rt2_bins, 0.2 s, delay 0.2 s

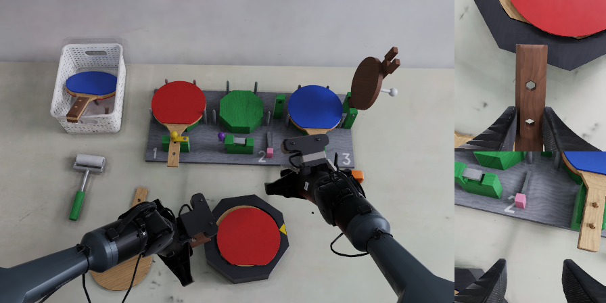R 377 -176 127, 55 16 -82, 24 -97 -4, 45. L 233 53 88, 16 -12 -98, -89 -45 -9, 23. Camera -2 -50 946, 46 2 -89, 4 -100 0

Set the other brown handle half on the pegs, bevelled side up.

0 117 140 128 130 116 142 139 130 128 129 129 126 107 254
